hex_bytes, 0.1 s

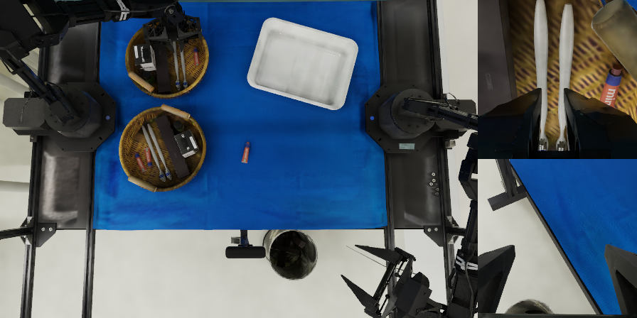R 262 754 -144, -73 54 41, 49 0 87, 69. L -176 912 440, -3 100 -3, 99 3 16, 15. Camera 958, 1 99 12, 100 -1 0

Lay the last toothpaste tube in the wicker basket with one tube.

8008008008008008000077C181872F80180081EC9D
